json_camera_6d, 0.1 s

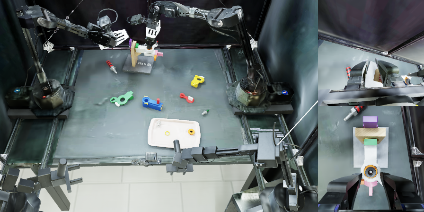R -43 -314 1399, -24 60 76, 17 -75 64, 35. L -213 -336 1432, 10 -26 96, 92 -35 -19, 22. Camera 1017, 0 -65 -76
{"right": {"position": [-0.043, -0.314, 1.399], "rotation": [-0.955, -0.287, -0.073, 0.175, -0.746, 0.642], "gripper": 0.035}, "left": {"position": [-0.213, -0.336, 1.432], "rotation": [-0.387, -0.900, -0.200, 0.917, -0.353, -0.187], "gripper": 0.022}}

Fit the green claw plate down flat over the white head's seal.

{"right": {"position": [-0.050, -0.311, 1.377], "rotation": [-0.955, -0.259, -0.147, 0.104, -0.751, 0.652], "gripper": 0.054}, "left": {"position": [-0.213, -0.334, 1.435], "rotation": [-0.376, -0.905, -0.199, 0.921, -0.342, -0.184], "gripper": 0.023}}
